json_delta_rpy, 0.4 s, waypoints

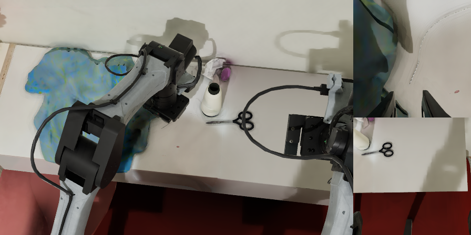R 272 -253 309, 48 1 -88, 0 -100 -1, 98. L 400 48 48, -3 1 -100, -46 -89 0, 25. Camera -58 -37 1024, 42 5 -90, 12 -99 0

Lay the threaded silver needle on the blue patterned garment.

{"left": {"position": {"x": -8.0, "y": -2.8, "z": -42.9}, "rotation": {"roll": -0.1, "pitch": 0.3, "yaw": 0.7}, "grip": 0.25}}
